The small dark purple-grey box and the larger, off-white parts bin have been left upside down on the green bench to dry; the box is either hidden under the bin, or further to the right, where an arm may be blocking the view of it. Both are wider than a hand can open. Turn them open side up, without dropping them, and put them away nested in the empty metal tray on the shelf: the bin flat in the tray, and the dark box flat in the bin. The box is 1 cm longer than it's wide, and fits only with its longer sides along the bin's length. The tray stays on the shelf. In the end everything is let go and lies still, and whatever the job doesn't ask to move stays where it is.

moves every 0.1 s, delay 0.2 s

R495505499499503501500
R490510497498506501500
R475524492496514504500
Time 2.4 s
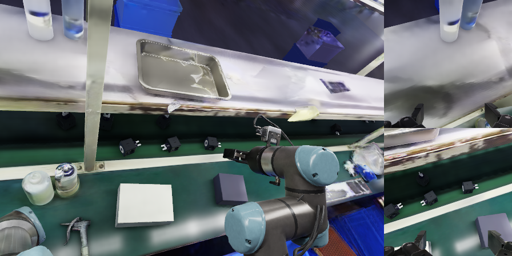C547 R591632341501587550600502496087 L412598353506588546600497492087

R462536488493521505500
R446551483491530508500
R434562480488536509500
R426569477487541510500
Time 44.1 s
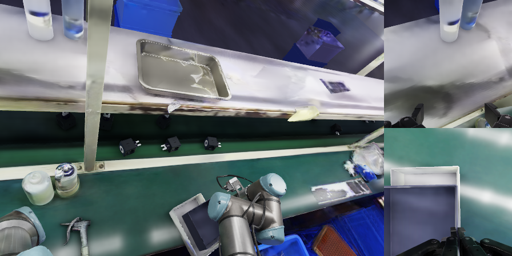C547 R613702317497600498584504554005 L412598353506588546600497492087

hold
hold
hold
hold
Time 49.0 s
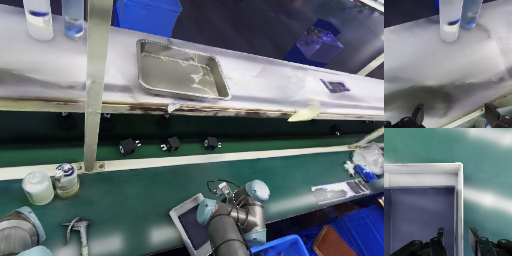C547 R612720319495600500583504555040 L412598353506588546600497492087

R501517503529501521500
R501515502526501518500
R501512501522500515500
R500509500515500510460
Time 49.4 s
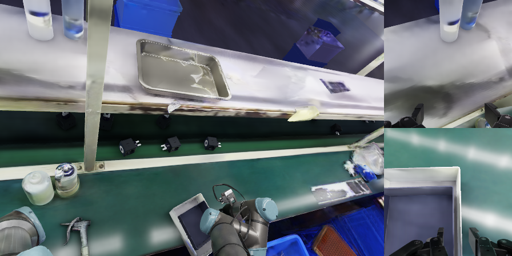C547 R613724321480596522583505555040 L412598353506588546600497492087

R500508499509500506460
R500506499504500503460
R499504499
R499503499501500501470
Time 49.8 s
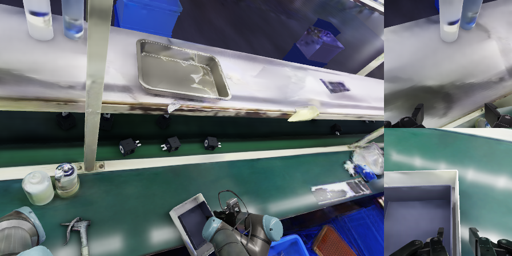C547 R613726321473591533583504556035 L412598353506588546600497492087

R499502499500500500485
R499502498500500500491
R499502498500500500491
R499502498499500500491
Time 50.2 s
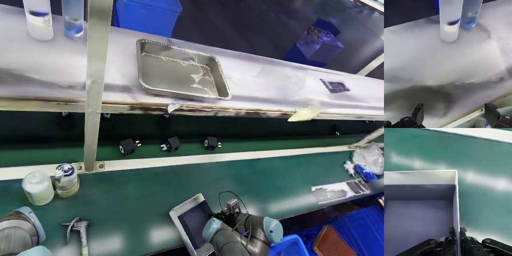C547 R613726321473590534583504556009 L412598353506588546600497492087

R499502498
R499502498
R499502498
R499496498
R499489498
R498470499499501501491
R498451501500503501491
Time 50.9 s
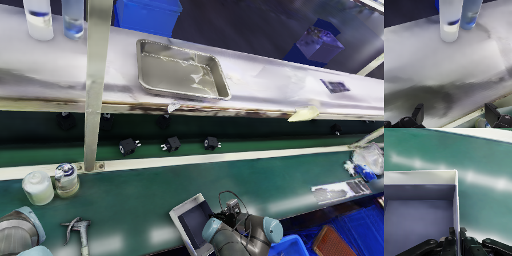C547 R613726321473590534583504556009 L412598353506588546600497492087

R491429502498513502491
R485413503495522503491
R478403504492533505491
R473397505490541506491
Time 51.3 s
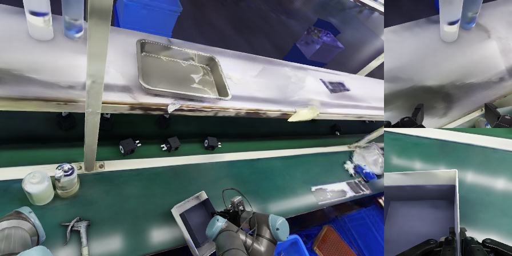C547 R613716321473590534585505553009 L412598353506588546600497492087

R469394505489547507491
R467393505488550507491
R466392505488552507491
R466392505488553508491
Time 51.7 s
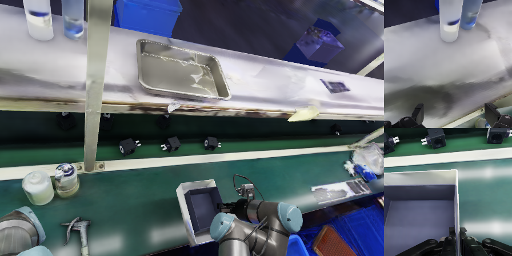C547 R607692323480592534596513523009 L412598353506588546600497492087

R466392505488553508491
R466392505488554508491
R466392506488553507491
R466392506488553507491
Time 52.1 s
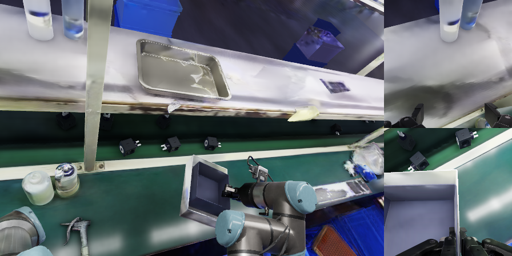C547 R598663325489595530594520473009 L412598353506588546600497492087

R464394511488553507491
R462396515488552507491
R457402526488550507491
R454407535489548506491
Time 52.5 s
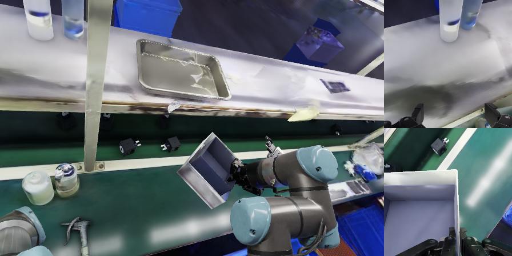C547 R591640327494597524576520438009 L412598353506588546600497492087

R449418549490542506491
R446428560491538505491
R444445573493529504491
R442458582494523503491
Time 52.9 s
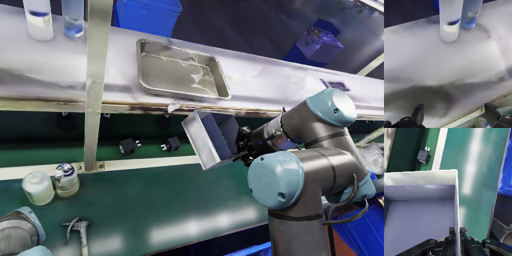C547 R580617335497599517544516412009 L412598353506588546600497492087

R442474590496515502491
R443486594498510501491
R444495597499505501491
R445500599
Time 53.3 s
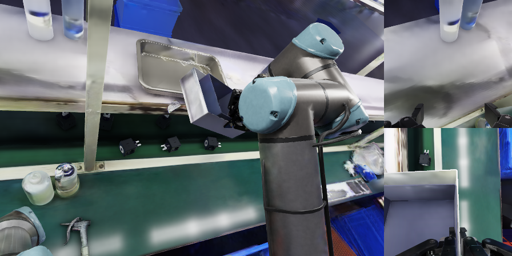C547 R568606353497599512524512404009 L412598353506588546600497492087

R445504601
R445506601
R452513594498501499491
R458520586497501499491
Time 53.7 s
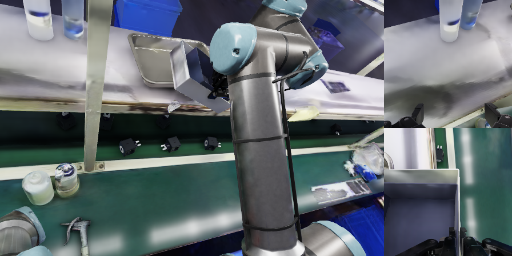C547 R555605377497599512521512403009 L412598353506588546600497492087

R469523567496501499491
R477523551496500499491
R486518533497500499491
R492512520
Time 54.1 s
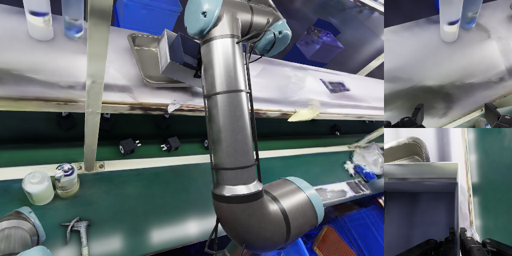C547 R544609399498600509521510403009 L412598353506588546600497492087

R495507511
R497504506
R498503503
R499502502
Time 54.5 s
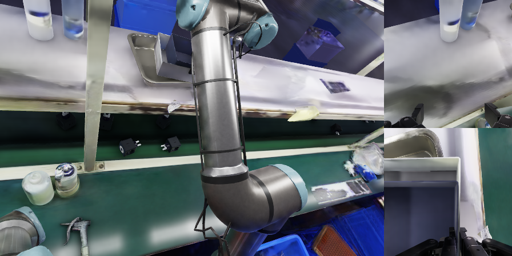C547 R543611404498600508521508402009 L412598353506588546600497492087

R499502501
hold
hold
hold
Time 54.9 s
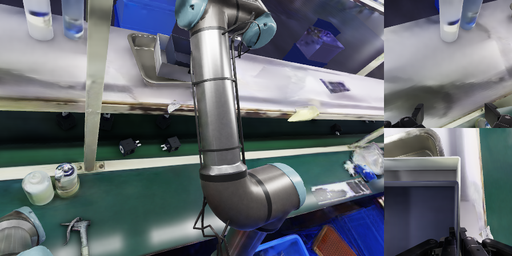C547 R543612404499600508521508402009 L412598353506588546600497492087

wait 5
R501493500501500501491
R501488500502500501491
R505488508504495501491
R510488515505490502491
R515493524505485502491
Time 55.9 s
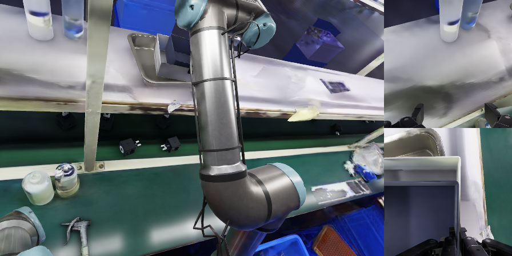C547 R542611404498600508521508403009 L412598353506588546600497492087

R517497530505482502491
R516506530504483502491
R513513528502485501491
R508522523500490500491
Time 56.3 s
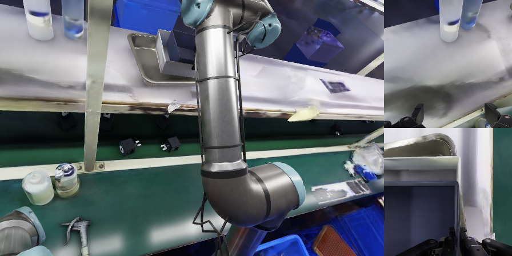C547 R546609410495599512533513406009 L412598353506588546600497492087

R504527519498494499491
R503529511497497498491
R503529505496498498491
R504522496497501498491
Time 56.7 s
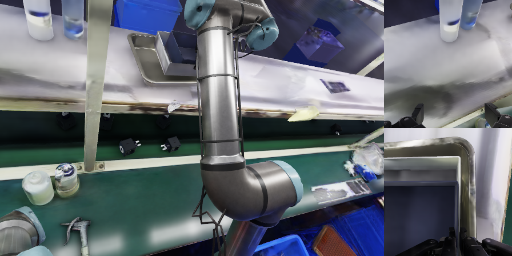C547 R548613415494599512540513409009 L412598353506588546600497492087

R505515488498503499491
R505507482499505499491
R505502478500507500491
R504500476500508500491
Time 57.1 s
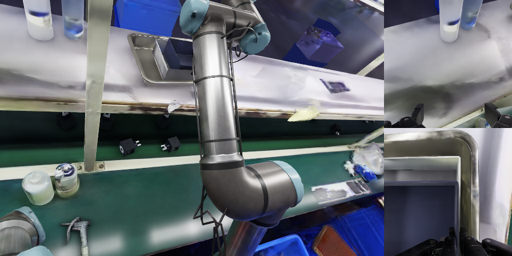C547 R548620414496600509540510409009 L412598353506588546600497492087

R504499475500509500491
R503499475500509500491
R503498475500509500491
R503498475500509500491
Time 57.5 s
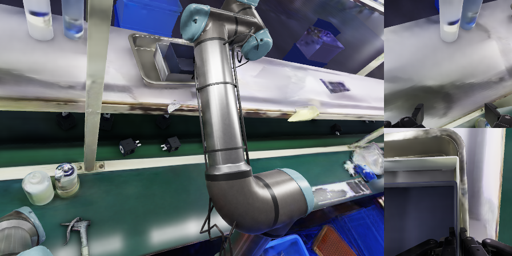C547 R549620408497600508533509406009 L412598353506588546600497492087

R503498475500509500491
R503498476500509500491
R503498477500508500491
R502499483500506500491
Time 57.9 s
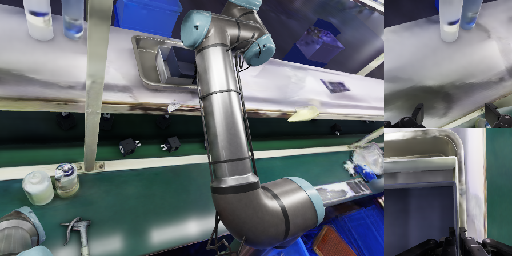C547 R550620403497600508527509404009 L412598353506588546600497492087

R502499488500504500491
R501499493
R501498496
R501498498
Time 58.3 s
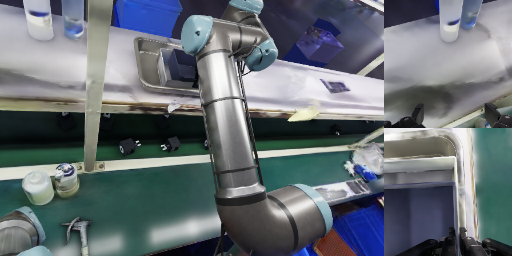C547 R550620399498600508522509403009 L412598353506588546600497492087

R501498499
hold
hold
hold
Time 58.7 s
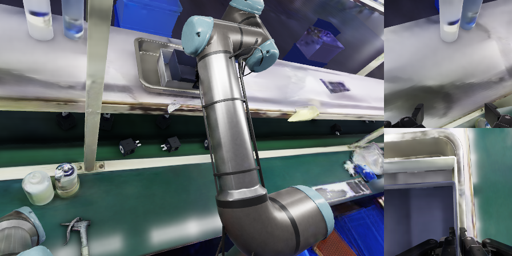C547 R550620398498600508521509403009 L412598353506588546600497492087

hold
R500500500
R500500499500501500491
R501500498
R501500497
R501500497500502500491
R501501496
R500501497
R500501497
R500501497500502500491
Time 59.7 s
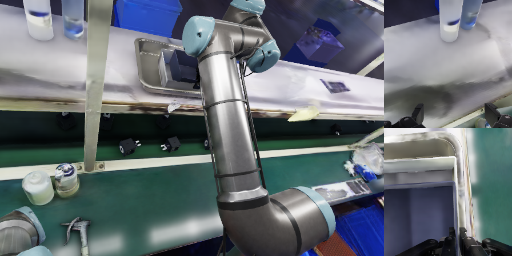C547 R551620397498600509520509402009 L412598353506588546600497492087

R500501496
R501501496
R501501496500502500491
R501502496
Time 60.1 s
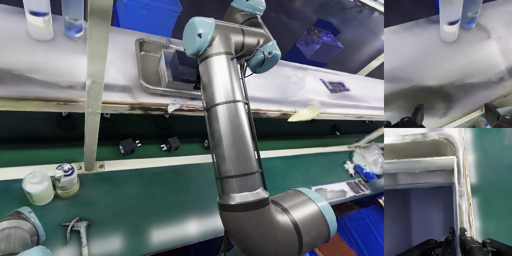C547 R551620396498600509518509402009 L412598353506588546600497492087

R500502497
R500502498
R499501498
R499501500
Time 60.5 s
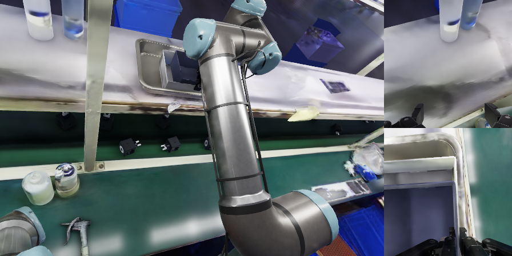C547 R551620395498600509517509402009 L412598353506588546600497492087

R498501501
R498501502
R497501503
R497501504
R497501505
R497501505
R497501505
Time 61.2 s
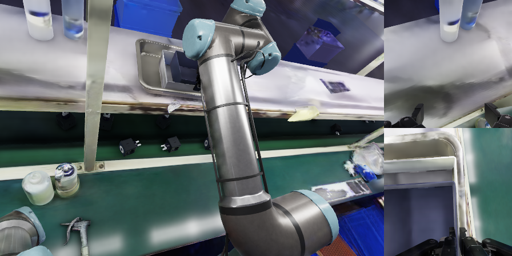C547 R551620395498600509517509402009 L412598353506588546600497492087

R497501505
R497501505
R497501504
R497501504
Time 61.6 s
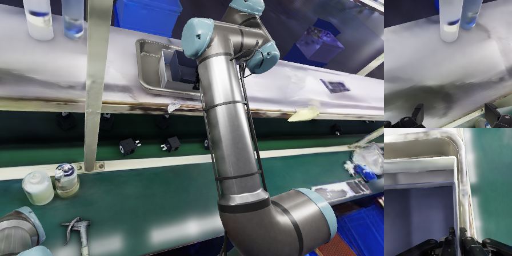C547 R550620396498600509517509402009 L412598353506588546600497492087

R497501504499499500491
R497501505
R497501505
R497502505
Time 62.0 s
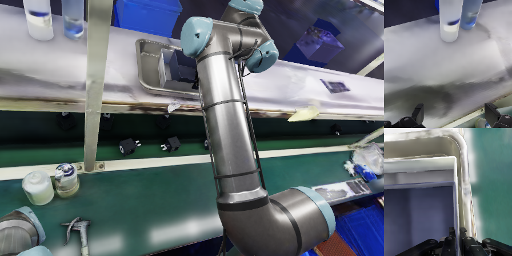C547 R550620397498600509517509402009 L412598353506588546600497492087

R497502505
R497502505
R497501505
R497501505
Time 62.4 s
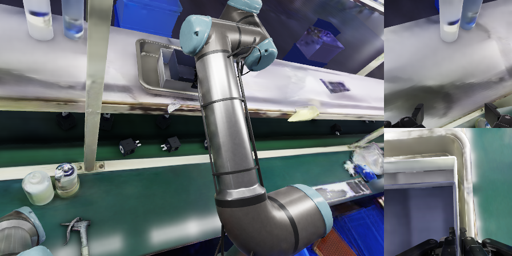C547 R549620398498600508517508402009 L412598353506588546600497492087

R497501504500499500491
R497501504
R497501504
R497501505
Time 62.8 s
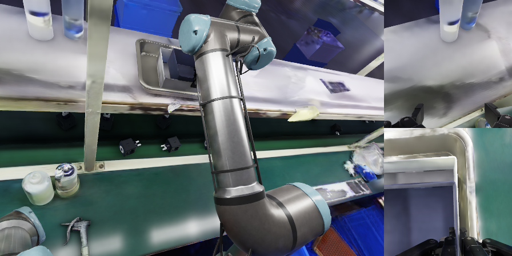C547 R548620399498600508517508402009 L412598353506588546600497492087

R497501505
R497501505
R497501505500499500491
R497501505
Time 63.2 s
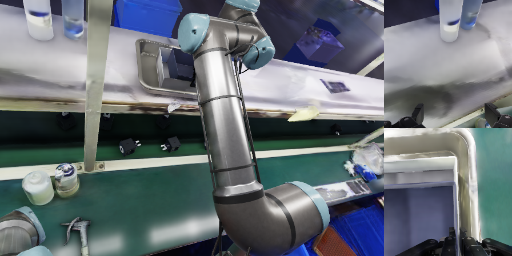C547 R548620400498600508518508402009 L412598353506588546600497492087

R497501505
R497501505
R497502505499499500491
R497502504
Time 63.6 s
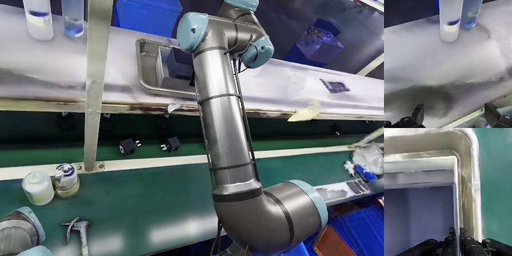C547 R547621400498600508518508402009 L412598353506588546600497492087

R497502504
R497501504500499500491
R497501505
R497501505
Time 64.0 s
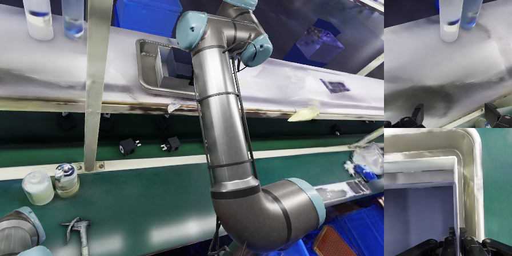C547 R547621401498600508519508402009 L412598353506588546600497492087

R497501505500499500491
R497501505
R497501505
R497501505
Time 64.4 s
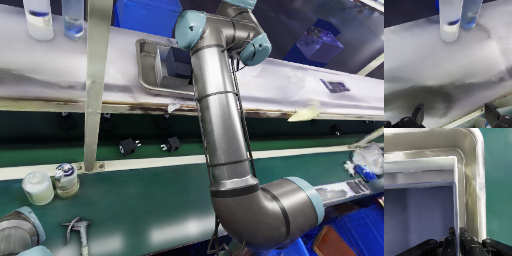C547 R546621402498600508519508402009 L412598353506588546600497492087

R497501505500499500491
R497501505
R498501504
R498502503
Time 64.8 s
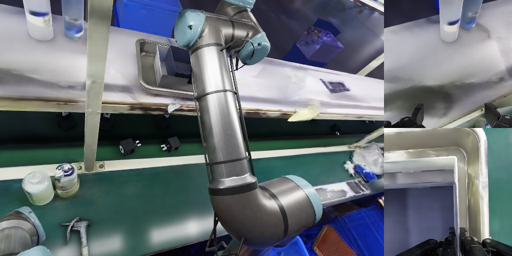C547 R546621403498600508519508402009 L412598353506588546600497492087

R499503503
R499504502
R499504502
R499505501
R499505501
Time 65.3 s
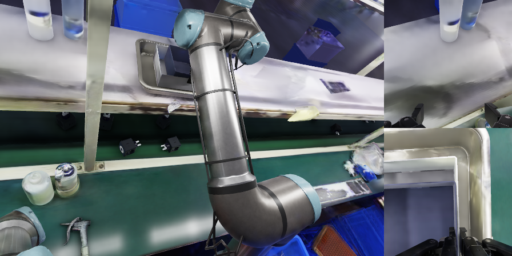C547 R545621404498600508520508402009 L412598353506588546600497492087

R500504501
R500503500
R500503500
hold
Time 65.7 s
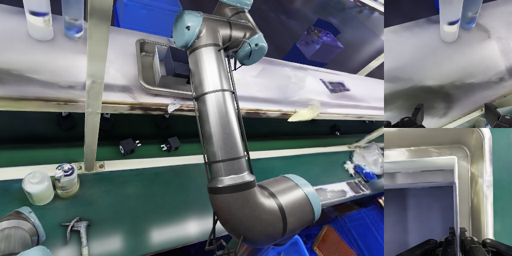C547 R545622404498600508520508402009 L412598353506588546600497492087

R500502500
R500502500
hold
R500502500
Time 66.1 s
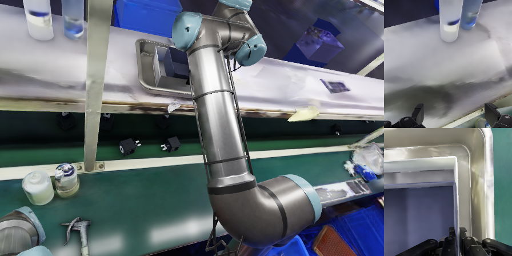C547 R545623404498600508520508402009 L412598353506588546600497492087

R500502500
hold
R500503499
R501503499
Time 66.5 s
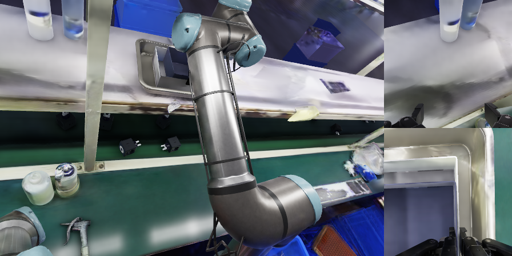C547 R545624404498600508520508402009 L412598353506588546600497492087

R501503499
R500500500
hold
hold
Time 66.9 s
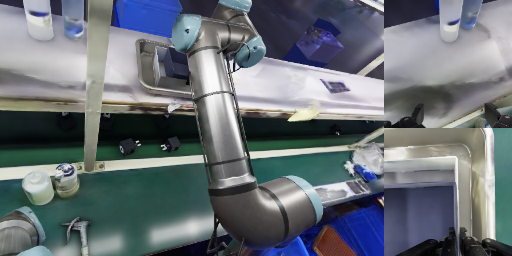C547 R545624404498600509520509402009 L412598353506588546600497492087

hold
hold
hold
hold
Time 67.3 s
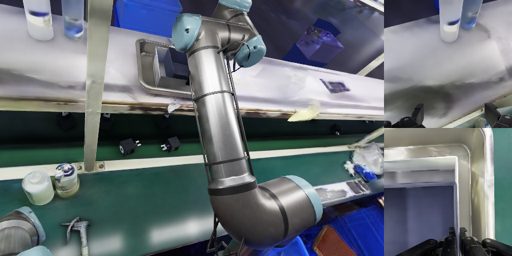C547 R545624404498600508520508402009 L412598353506588546600497492087

hold
hold
hold
R500500500501500500527
R500499500501500500527
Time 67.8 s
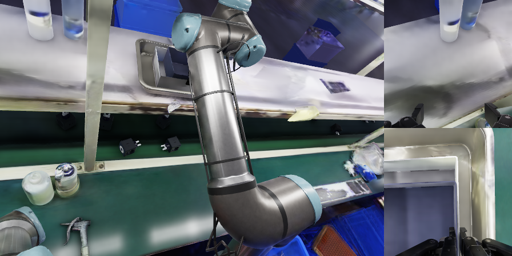C547 R545624404498600508520508402009 L412598353506588546600497492087

R500499500501500500527
R500499500500500500527
R501494498500500500522
R501489498500500500506
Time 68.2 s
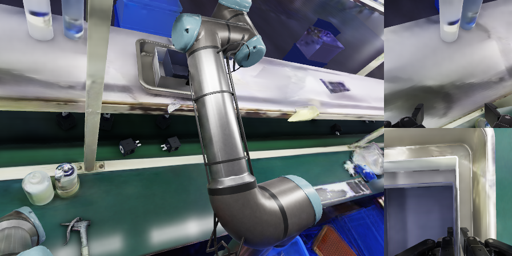C547 R545624404498600509520509402022 L412598353506588546600497492087

R501473497
R501460496
R505453490502500500500
R509449483504500501500
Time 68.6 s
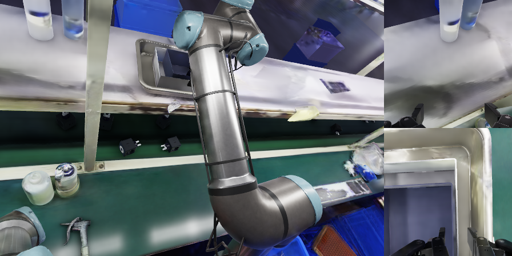C547 R545620404498600509520509402036 L412598353506588546600497492087

R519454466509500502500
R528459451514500504500
R536462436519500505500
R541467427522500505500
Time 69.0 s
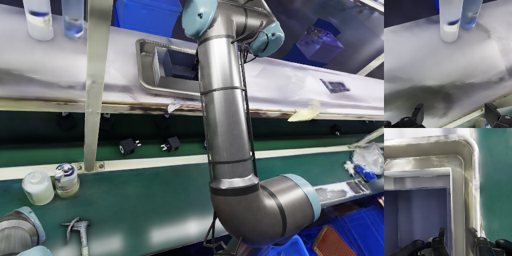C547 R547609400497599512520513403036 L412598353506588546600497492087

R541472428522500505500
R539476432520500505500
R531483446516500504500
R524487458512500503500
